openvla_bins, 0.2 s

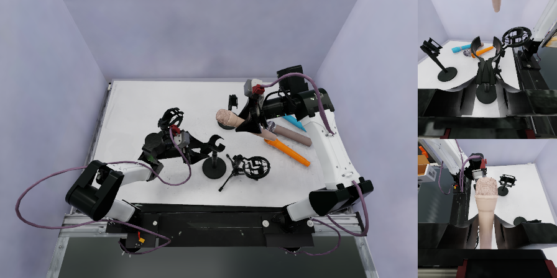R 96 -51 721, -92 18 35, 3 -85 53, 34. L -13 43 870, 99 -14 4, 14 85 -50, 39. Camera 966, 0 -50 -87

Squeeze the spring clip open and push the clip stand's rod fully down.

134 129 134 128 132 128 0 129 126 127 131 129 128 0
